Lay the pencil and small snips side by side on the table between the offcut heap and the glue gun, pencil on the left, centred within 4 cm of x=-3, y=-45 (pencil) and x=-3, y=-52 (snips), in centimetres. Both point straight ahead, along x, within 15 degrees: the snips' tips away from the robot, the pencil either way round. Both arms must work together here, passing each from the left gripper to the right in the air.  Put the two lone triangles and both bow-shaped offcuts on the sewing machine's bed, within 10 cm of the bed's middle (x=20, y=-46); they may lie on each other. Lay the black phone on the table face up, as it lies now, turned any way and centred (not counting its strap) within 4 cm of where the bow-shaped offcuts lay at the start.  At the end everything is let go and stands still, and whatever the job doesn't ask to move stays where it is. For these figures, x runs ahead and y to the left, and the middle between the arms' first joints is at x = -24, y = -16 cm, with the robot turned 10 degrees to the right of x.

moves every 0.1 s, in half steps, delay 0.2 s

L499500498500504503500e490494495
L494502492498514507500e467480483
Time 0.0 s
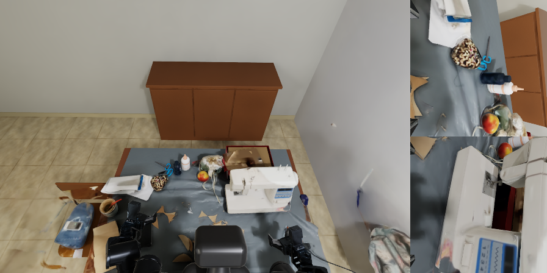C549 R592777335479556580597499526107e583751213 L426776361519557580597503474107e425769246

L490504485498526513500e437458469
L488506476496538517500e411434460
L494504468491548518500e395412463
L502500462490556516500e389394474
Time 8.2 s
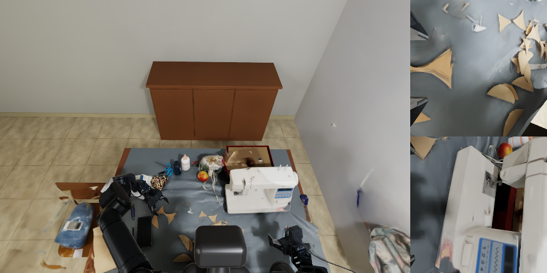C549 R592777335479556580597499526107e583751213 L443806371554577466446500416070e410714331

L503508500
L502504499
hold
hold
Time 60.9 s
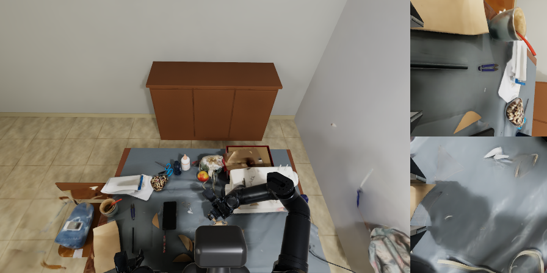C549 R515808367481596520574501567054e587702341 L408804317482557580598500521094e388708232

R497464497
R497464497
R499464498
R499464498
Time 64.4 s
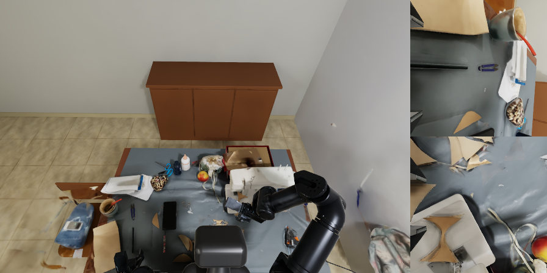C549 R552789365484589542538467586054e604669325 L408804317482557580598500521094e388708232

R587498534515478487500e512478477
R581496521510480487500e510480478
R566498509505484488500e509484482
R543496508503492492500e505490488
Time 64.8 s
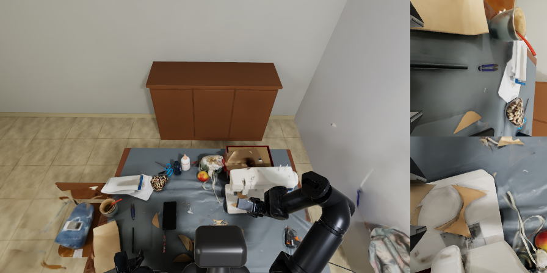C549 R569789371483586547518455588054e606665321 L408804317482557580598500521094e388708232

R520498502e503496495
R505498503
hold
hold
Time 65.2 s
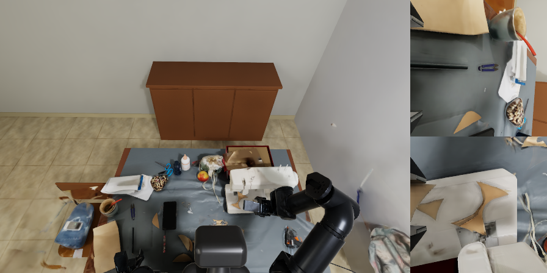C549 R573789372484586548515454588054e607664320 L408804317482557580598500521094e388708232

hold
R500506513
R500514521
R497520524
R495520522
R495520522
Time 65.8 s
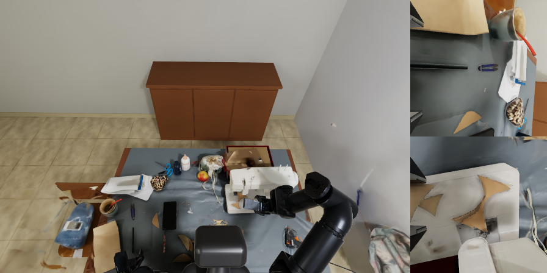C549 R574791376484586548515454587054e606666322 L408804317482557580598500521094e388708232

R497520524
R498520523
R496514514
R495508504500498500514
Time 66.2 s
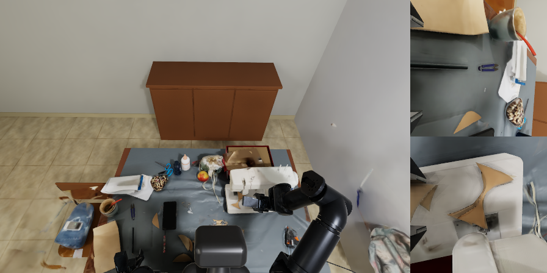C549 R574794380484586548515454587054e605669324 L408804317482557580598500521094e388708232

R496504501500498500511
R498502501500500500508
hold
hold
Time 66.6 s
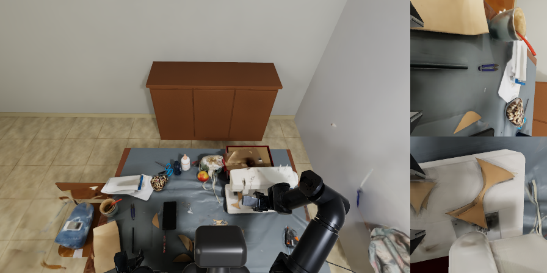C549 R574795381484586548514454588063e605670325 L408804317482557580598500521094e388708232

hold
R498494488
R499486480
R502482475
R503480476
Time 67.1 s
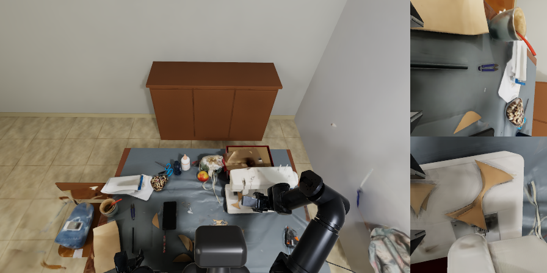C549 R573794379484586548514454588063e605669324 L408804317482557580598500521094e388708232

R503480476
R503480476
R503480476
R503486485
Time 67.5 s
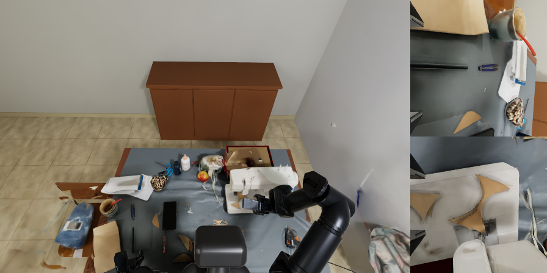C549 R573790374484586548514454588063e606666321 L408804317482557580598500521094e388708232

R502490490501500502540
R504494489500500500540
R502494487500500500533
R501494489500500500515
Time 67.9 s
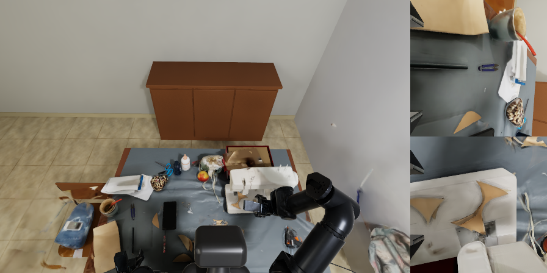C549 R573788371484586548514454588097e607663319 L408804317482557580598500521094e388708232

R502496490500500500505
R502496490
R502496490
R502496490
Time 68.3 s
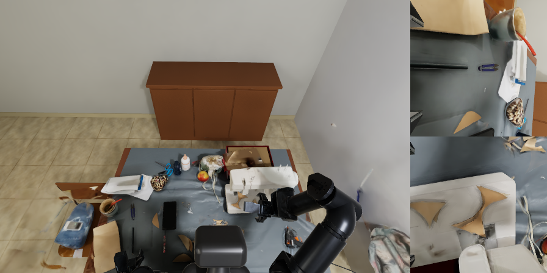C549 R573788369484586548514454588107e607662318 L408804317482557580598500521094e388708232

R502496490
R502494490
R502494490
R501496492
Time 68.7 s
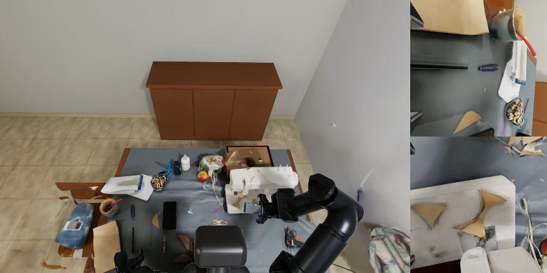C549 R573787367484586548514454588107e608662317 L408804317482557580598500521094e388708232

R502496490
R502496493
R502498496
hold
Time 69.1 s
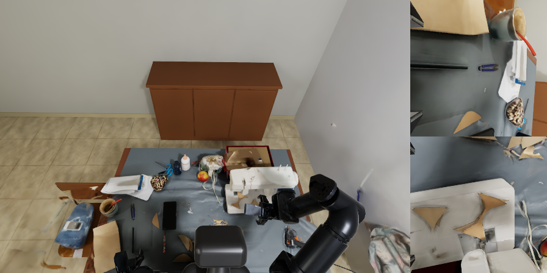C549 R573786366484586548514454588107e608661316 L408804317482557580598500521094e388708232

hold
hold
L494516518500502500466
L487530537500502500466
L484536553503504500474
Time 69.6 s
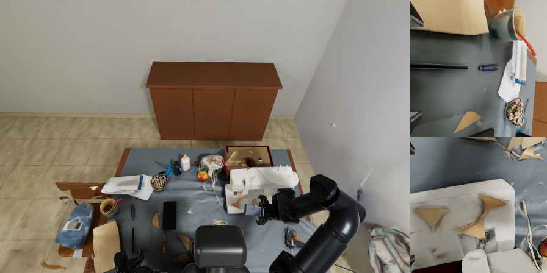C549 R574786366484586548514454588107e608661316 L407806319483557580598500521077e387710234

L486536554503504500492
L492532533
L499528514
L501522502
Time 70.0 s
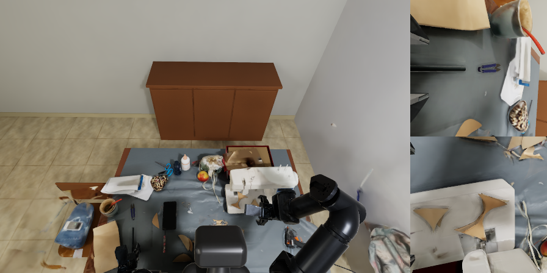C549 R574786366484586548514454588107e608661316 L405812326484556581598500519060e386716238

L500514503
L500506503500500500460
L498500501500500500460
L498500501500500500460
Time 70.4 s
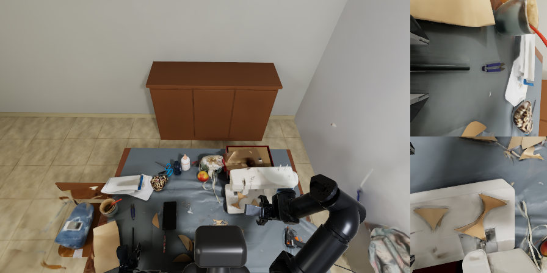C549 R574786366484586548514454588107e608661316 L405815326484556581598500519050e386719239

L499502498498500501469
L499504498498500501481
L500504497498500501493
L500504497500500500493
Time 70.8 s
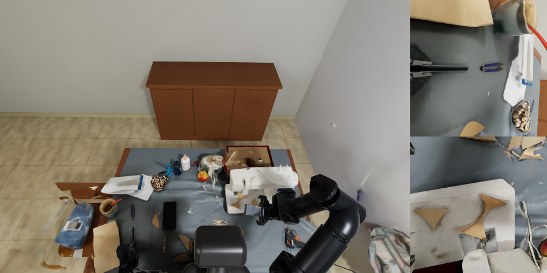C549 R574786366484586548514454588107e608661316 L405814327484556581598500519008e386719239

L499504496500500500493
L499454496
L499406496
L505426503
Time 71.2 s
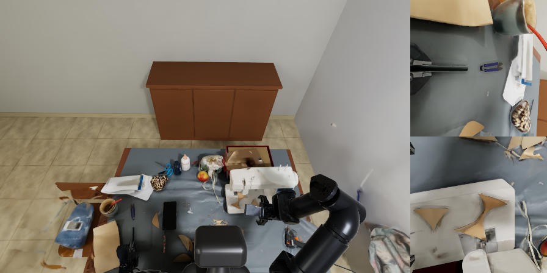C549 R574786366484586548514454588107e608661316 L404812326483556581598501520008e385717239

L500474497
L500496497
L501496502
L501496502
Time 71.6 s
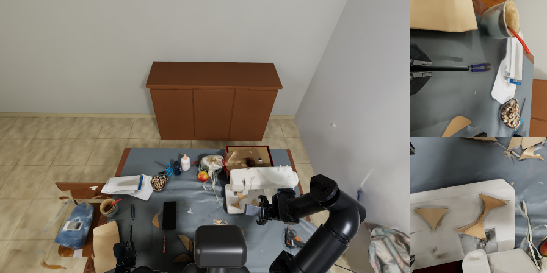C549 R574786366484586548514454588107e608661316 L405803326484556581598501519008e384708238

L500496503
L500496503
L500496503
hold
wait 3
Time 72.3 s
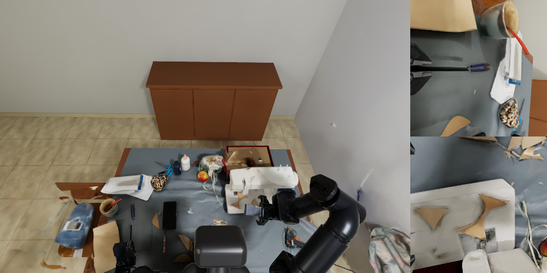C549 R574786366484586548514454588107e608661316 L405803326484556581598500519008e384708239

L506498508498502501493e497500508
L522496529498510504493e489502528
L546490558499522511493e479508555
L571480584501532517493e474512583
L598466603507538520493e472514606
L620454613511544525493e477516624
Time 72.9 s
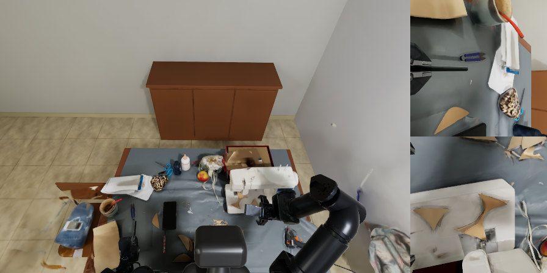C549 R574786366484586548514454588107e608661316 L412801336490556582599508507008e381709249

L640440612516548528493e488514637
L653424606523548530493e500510645
L664414591529548528493e514508646
L669408569532544525493e527506640
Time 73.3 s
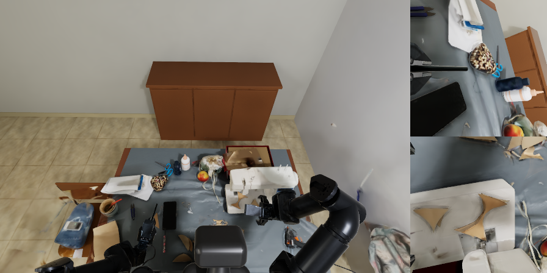C549 R574786366484586548514454588107e608661316 L442788360508545589591532475008e380712277

L660400552535540523493e537502629
L649402536534536518493e541500610
L625414520531528515493e541498591
L596430508526522509493e534498568
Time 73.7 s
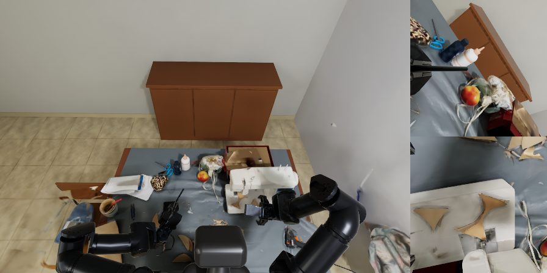C549 R574786366484586548514454588107e608661316 L469772369525528593578551464008e384713298

L558458500515514503493e522498539
L521482500506504500493e509498516
L506496500
hold
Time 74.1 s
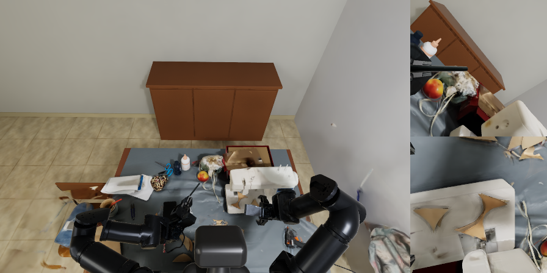C549 R574786366484586548514454588107e608661316 L482762370533518593572558463008e389712308

hold
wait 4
R490498501501502504500e501502502
R460498500500504513500e500508506
R416496498501508526500e496516517
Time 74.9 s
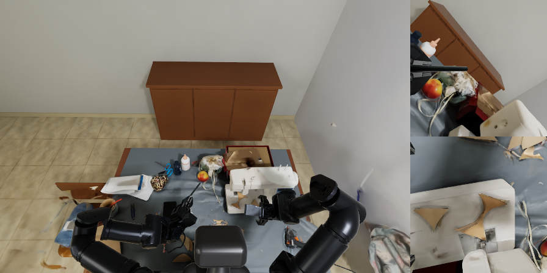C549 R573786366483586548515454587107e608661316 L482762370533518593572558463008e390712309

R378492496501512538500e494526526
R354484493499516545500e492534531
R342474493497524552500e491540536
R337462494494530558500e490548538
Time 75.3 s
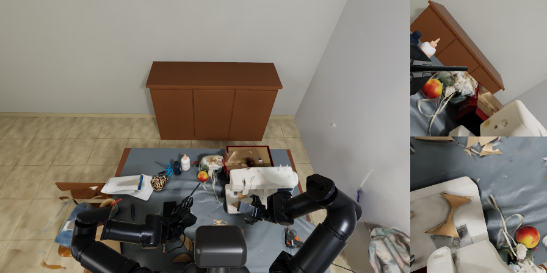C549 R552783366468579552535458584107e607665320 L482762370533518593572558463008e390712309

R349454495491538560500e490552538
R365446499488546557500e489556536
R389448500482550552500e489558533
R411452500476552549500e491560529
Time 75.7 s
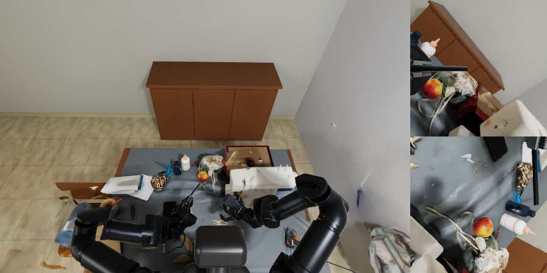C549 R524773368456565561570483569107e605674327 L482762370533518593572558463008e390712309

R438462501474554543500e491560526
R459474495472554535500e491558523
R475486490469550529500e493554519
R485496486470544523500e493546514
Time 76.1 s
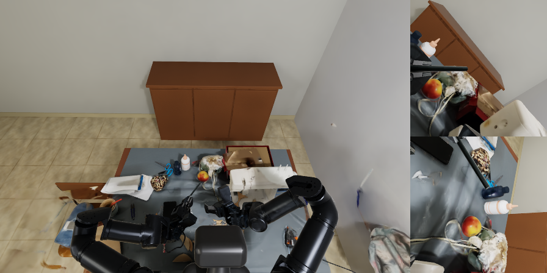C549 R512765369463564568592516535107e604684331 L482762370533518593572558463008e390712309

R493502485473536518500e495538510
R495502485478524511500e498530507
R495502488487514506500e498518504
R496500495495506504500e498508501
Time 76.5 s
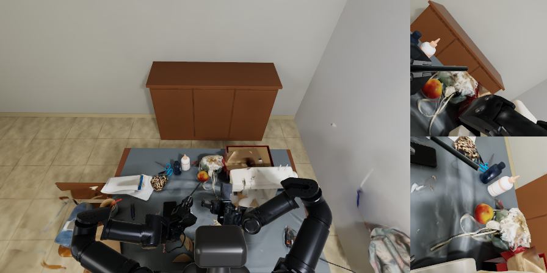C549 R511765367473573563595531505107e603692334 L482762370533518593572558463008e390712309

R496502495
hold
hold
hold
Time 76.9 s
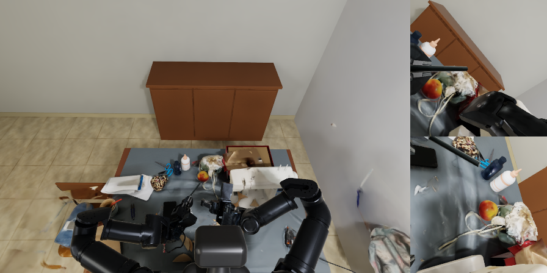C549 R511765366474573563594533501107e601694335 L482762370533518593572558463008e390712309

R488498508501504504500e488508508
R462494532502516512500e461528522
R430490557501532523500e426556537
R406492559497542534500e403580541
R400498543491544539500e395590531
R413506521484540537500e406582517
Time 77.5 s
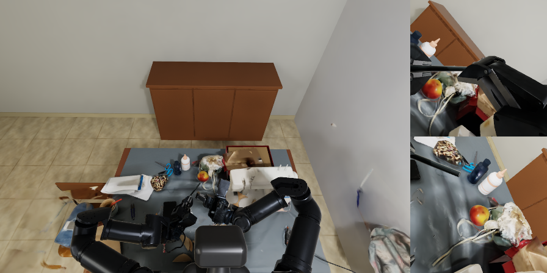C549 R498762378477569569584550479107e589704340 L482762370533518593572558463008e390712309

R441508505487526524500e437558506
R475508498493510511500e472528501
R494504500
hold
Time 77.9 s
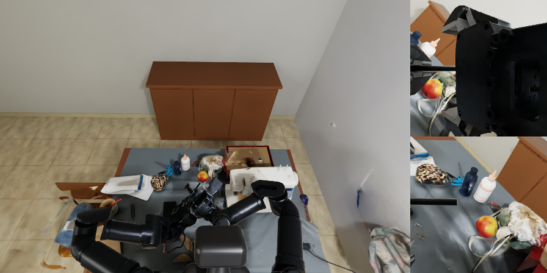C549 R488763379477570568572559463107e578713342 L482762370533518593572558463008e390712309

hold
hold
R501502502500502500460
R501502502500502500460
